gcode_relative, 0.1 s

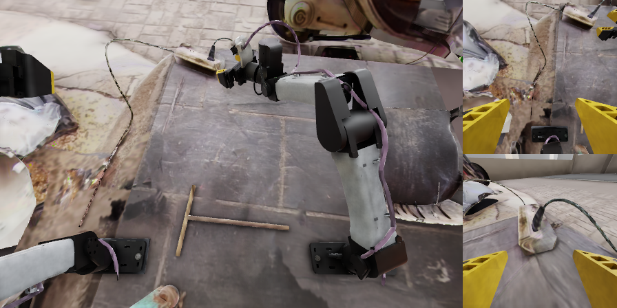R 604 4 54, 60 74 -30, 77 -64 -2, 94. L 281 349 304, 47 -2 -89, -2 -100 1, 94. Camera 54 -10 548, 39 1 -92, 1 -100 0

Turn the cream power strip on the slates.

T1 G91 G1 X0.0 Y-0.1 Z0.5
